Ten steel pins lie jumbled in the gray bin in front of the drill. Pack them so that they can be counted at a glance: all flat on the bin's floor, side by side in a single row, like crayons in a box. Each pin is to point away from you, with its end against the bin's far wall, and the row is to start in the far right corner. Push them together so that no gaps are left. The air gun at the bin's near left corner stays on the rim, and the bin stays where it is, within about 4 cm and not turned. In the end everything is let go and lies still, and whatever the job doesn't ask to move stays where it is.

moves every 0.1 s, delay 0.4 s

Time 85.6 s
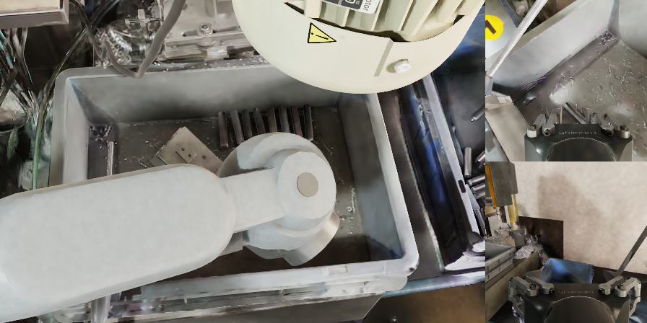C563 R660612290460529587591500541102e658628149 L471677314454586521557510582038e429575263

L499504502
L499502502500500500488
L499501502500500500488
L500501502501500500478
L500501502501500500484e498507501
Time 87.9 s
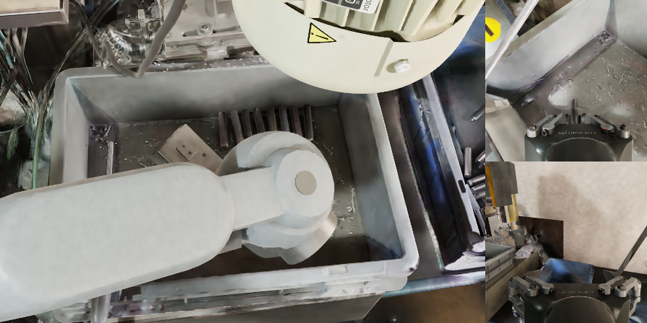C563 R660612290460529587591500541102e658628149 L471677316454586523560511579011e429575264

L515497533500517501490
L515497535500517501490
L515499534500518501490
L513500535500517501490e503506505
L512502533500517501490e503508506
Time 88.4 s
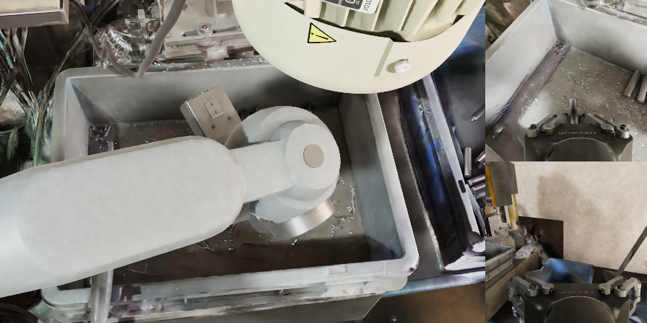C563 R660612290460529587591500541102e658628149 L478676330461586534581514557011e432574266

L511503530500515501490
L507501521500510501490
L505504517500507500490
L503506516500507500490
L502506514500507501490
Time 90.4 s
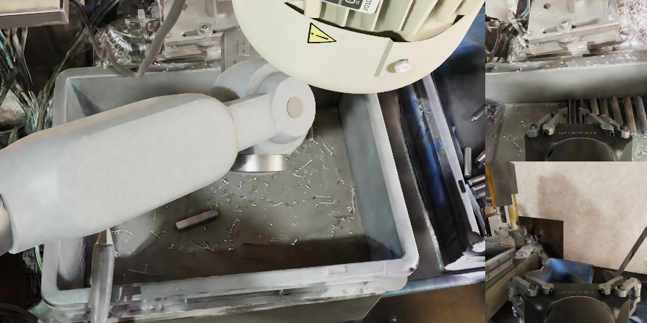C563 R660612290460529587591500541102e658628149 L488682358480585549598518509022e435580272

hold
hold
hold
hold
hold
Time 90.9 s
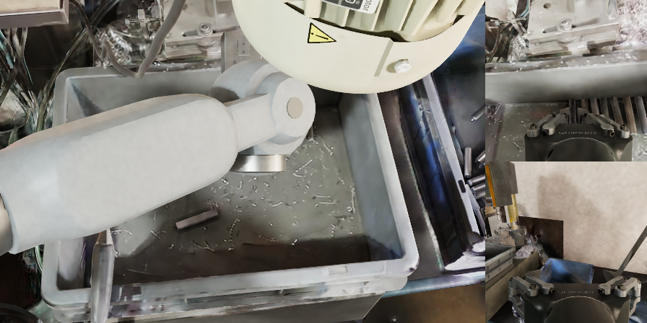C563 R660612290460529587591500541102e658628149 L488682358480585549598518509015e434580271

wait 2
L501494499
L502488498
L500487486500503498532
L499490474500507496532
L498495464500510495523
L500497461500511496507
L499497460499510496500
L500498460499510495500
L499499461499510495500
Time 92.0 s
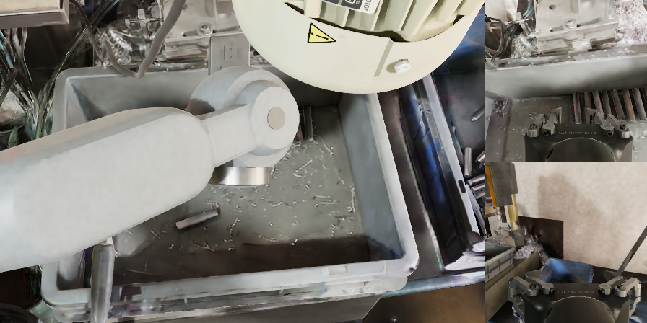C563 R660612290460529587591500541102e658628149 L486677350487585551599513502045e427580262

L499501463499510496500
L501499477500507497500
L501501481500505497500
L500501482500505498500
L499502481499504498500e493503478
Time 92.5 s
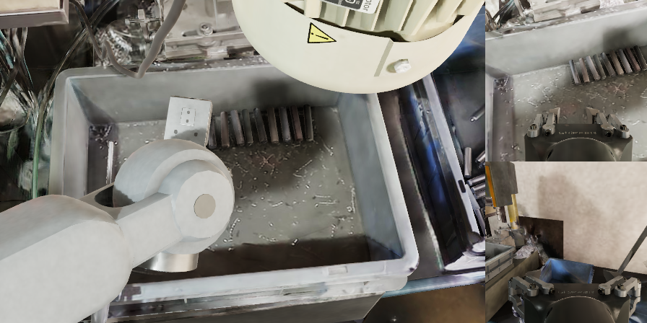C563 R660612290460529587591500541102e658628149 L484677332502586551599506485045e414584242

L501500485499504498500e495501483
L500500488499503499500
L501501490500503499500
L502500493
L501501493500502499500
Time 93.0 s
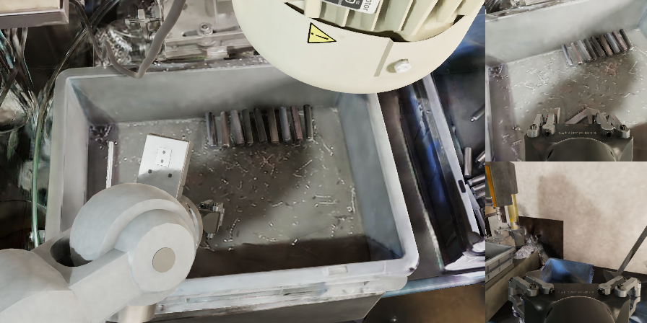C563 R660612290460529587591500541102e658628149 L484677323509586550597502478045e409589230

L501500494
L500500493499502499500
L501499493
L500499497
L501499498
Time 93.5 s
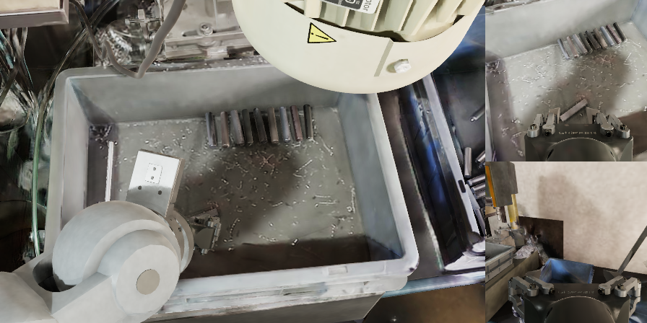C563 R660612290460529587591500541102e658628149 L483678320512586549597501475045e408591225

hold
Le500495499
Le500495499
hold
hold
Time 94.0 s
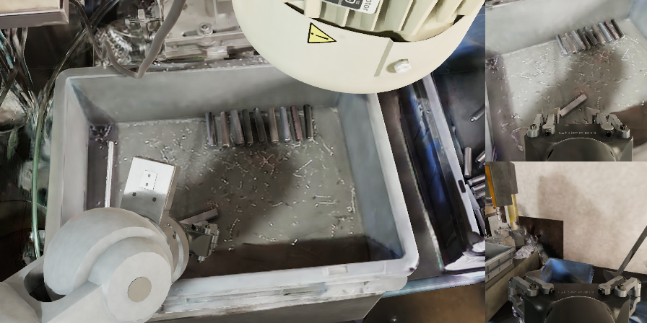C563 R660612290460529587591500541102e658628149 L483678318513587548596500473045e408592223

hold
hold
hold
hold
L502505504
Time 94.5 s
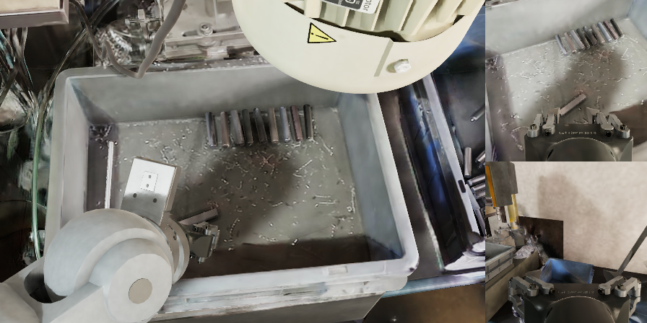C563 R660612290460529587591500541102e658628149 L483678318513587548596500473045e408591223

L503510508
L500512508
L498511506
L498507503
L498504501
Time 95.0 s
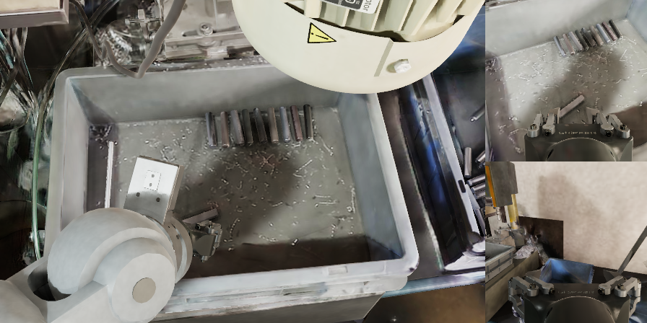C563 R660612290460529587591500541102e658628149 L485679319514586549596500472045e408590224

L499502501500500500460e501493501
L499501501500500500460e501493501
L498500501500500500465
L498500501500500500484
L499500501500500500490
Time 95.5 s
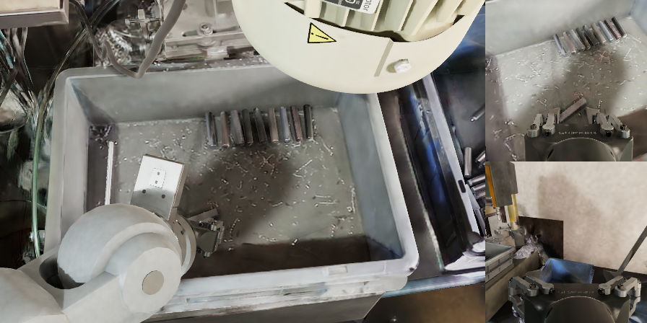C563 R660612290460529587591500541102e658628149 L485682321514586548596500473040e409588228

L499500500500500500490
L500500500500500500490
L500492500
L500483500
L500486501
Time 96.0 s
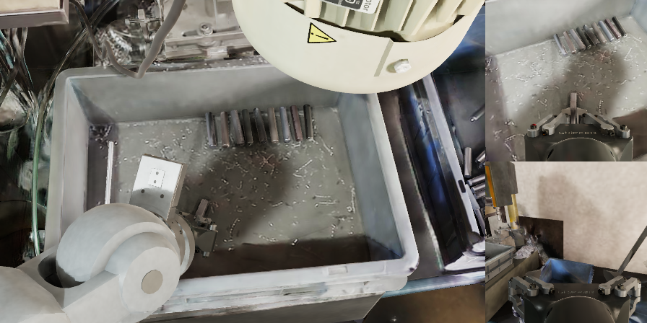C563 R660612290460529587591500541102e658628149 L485682321514586548596500472011e409587228

L501494501
hold
hold
hold
hold
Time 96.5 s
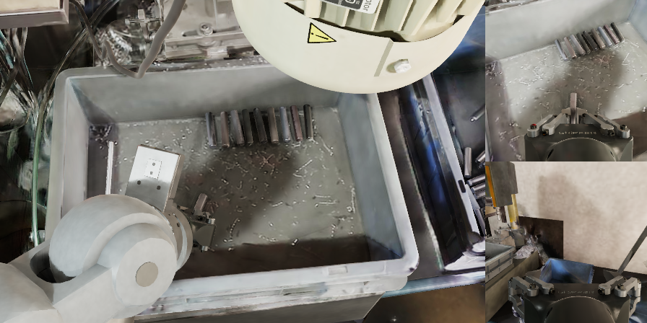C563 R660612290460529587591500541102e658628149 L484678321514586548596500472011e409586228

L500498511501496502490
L501496522501491503490
L501495533501488505490
L499496537501487506490
L499496532502490505490
L499498532501489504490
L499500534500487505490e533482542
L500498533501489505490e530486536
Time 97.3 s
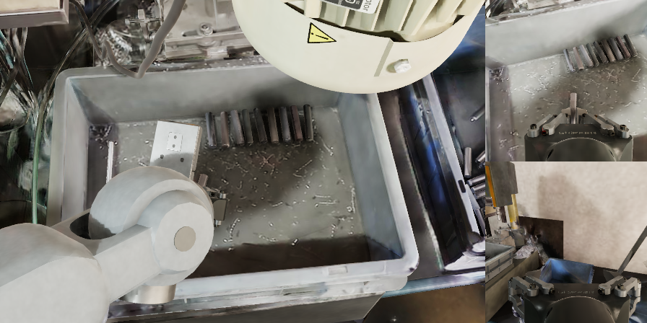C563 R660612290460529587591500541102e658628149 L485676331501587550599506488011e416577242

L498503528501491504490
L497507523501493503490
L497507520500494502490
L497505516500495502490
L498503515501495502490
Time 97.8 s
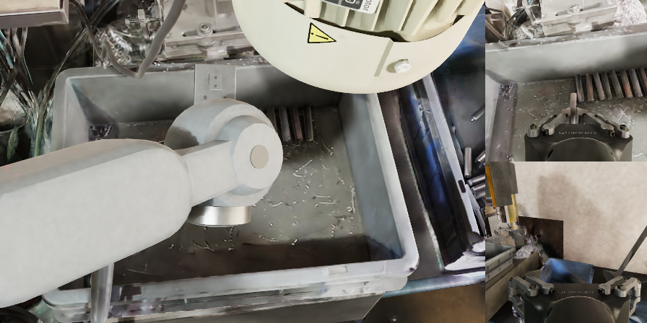C563 R660612290460529587591500541102e658628149 L485676344486586549599513505011e428570260

L499503511500496501490e505510509
L499502509500497501490e501512507
L499502508
L499503506
L499504505
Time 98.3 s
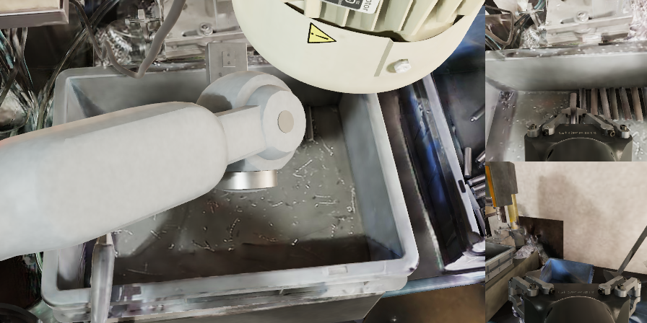C563 R660612290460529587591500541102e658628149 L484679352479585548598517514011e435570268

L500505504
L500505503e497510501
L500503502501500500514e497510501
hold
hold
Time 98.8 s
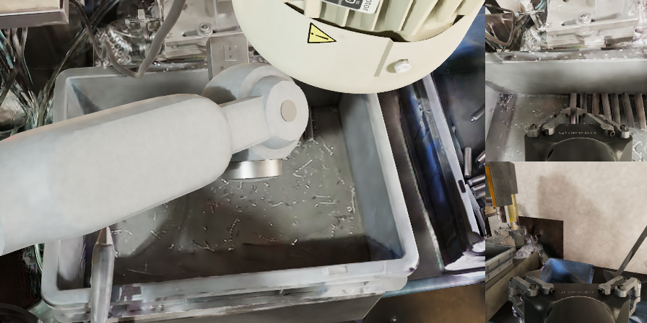C563 R660612290460529587591500541102e658628149 L484681354477585547597517516011e436574270

L500500501500500500493
L500500501500500500491
L500500501500500500493
hold
hold
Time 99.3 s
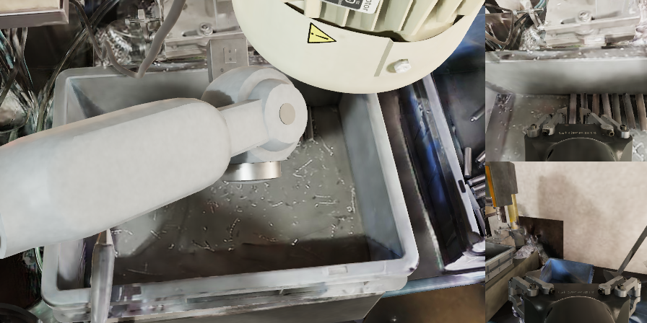C563 R660612290460529587591500541102e658628149 L484682355477585547597517516022e435576271

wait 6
L501494499
L502489498
L496491499500503498486
L487497499500507496486
L486505498500504497492e481510483
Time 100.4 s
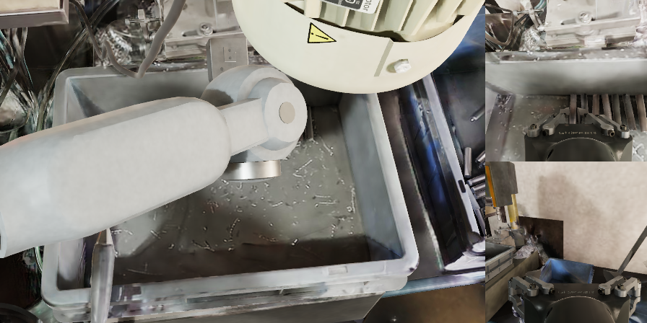C563 R660612290460529587591500541102e658628149 L483682355477585547597517516014e435576270

L494510497e492510495
L503509497
L503505499
L510502501501500498500
L516501502501500497500
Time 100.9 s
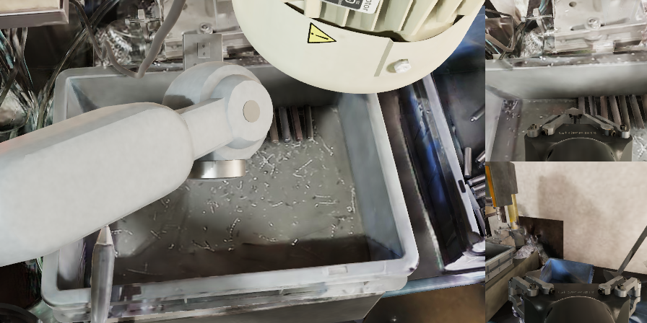C563 R660612290460529587591500541102e658628149 L480680355482585549598514511000e430577265

L519500501500500496500
L520500501500500496500
L519500502501500496500
L520501501500500496500
L519501500500500496500
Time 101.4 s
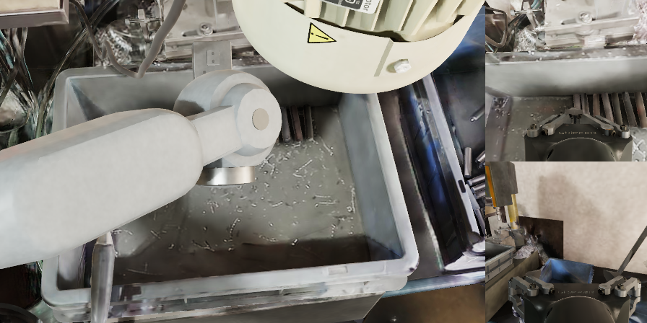C563 R660612290460529587591500541102e658628149 L485682355485586549599511510000e431579267

L520500502500500496500e502508504
L519501501500500495500e501509504
L519501501500500495500
L519500501
L520500501
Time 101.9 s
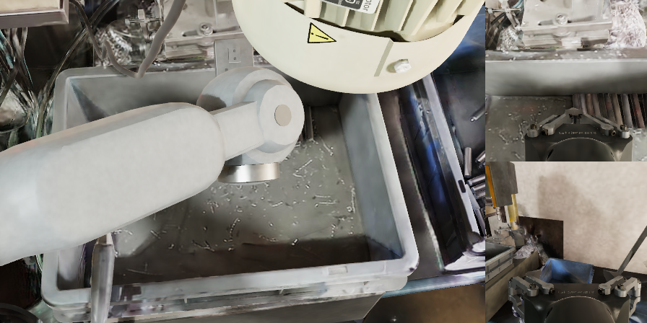C563 R660612290460529587591500541102e658628149 L494682356490586550599505511000e433579270

L513500500
L509500500e502507504
L509500501e502509504
L510500501
L509500501
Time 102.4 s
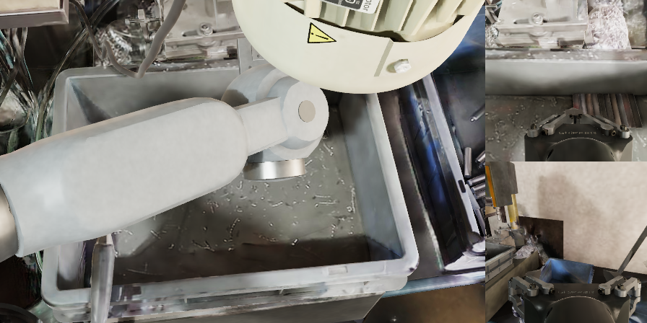C563 R660612290460529587591500541102e658628149 L503682357495586550599500510000e436582273

L505500500
L505500500500502499500
L505500500500504499500
L505500500500505500500
L505500500500504500500e497506499
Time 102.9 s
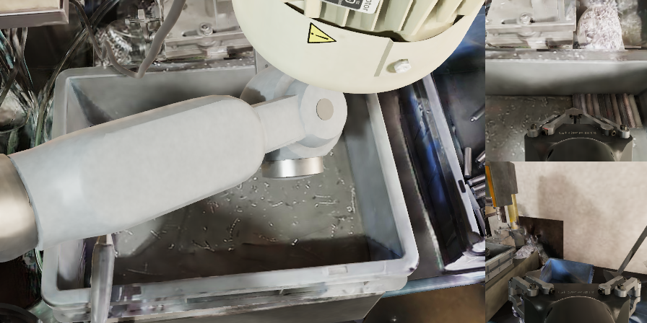C563 R660612290460529587591500541102e658628149 L506682357494586550599501510000e438584275

L505500500500504500500e497507499
L503501499
L502500499
L502500499
L502500499
